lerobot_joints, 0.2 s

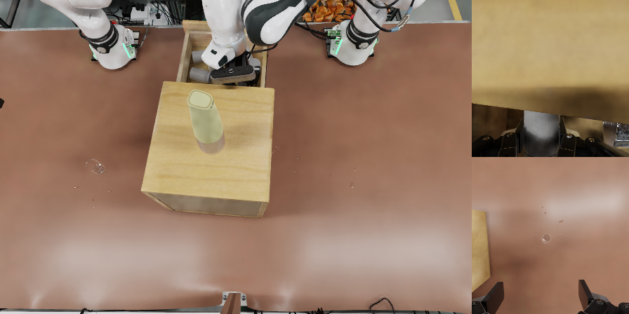R joints -6 -5 2 -93 3 89 2, 525 -547 496, 4 3 -100, -9 -100 -4, 89. L joints -34 14 -30 -110 24 115 -74, 330 45 232, 19 18 -97, -2 -98 -18, 41. Camera 854 37 1046, -34 -2 -94, 0 100 -2
{"right_j1.pos": -5.9, "right_j2.pos": -5.4, "right_j3.pos": 1.5, "right_j4.pos": -93.2, "right_j5.pos": 2.8, "right_j6.pos": 89.0, "right_j7.pos": 1.6, "right_grip.pos": 100, "left_j1.pos": -33.8, "left_j2.pos": 14.0, "left_j3.pos": -30.2, "left_j4.pos": -109.9, "left_j5.pos": 23.6, "left_j6.pos": 115.3, "left_j7.pos": -73.6, "left_grip.pos": 46}

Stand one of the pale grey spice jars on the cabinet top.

{"right_j1.pos": -4.9, "right_j2.pos": -7.5, "right_j3.pos": 2.8, "right_j4.pos": -96.8, "right_j5.pos": 3.8, "right_j6.pos": 88.2, "right_j7.pos": 5.9, "right_grip.pos": 100, "left_j1.pos": -32.9, "left_j2.pos": 10.6, "left_j3.pos": -30.8, "left_j4.pos": -108.5, "left_j5.pos": 18.7, "left_j6.pos": 112.5, "left_j7.pos": -71.7, "left_grip.pos": 1}
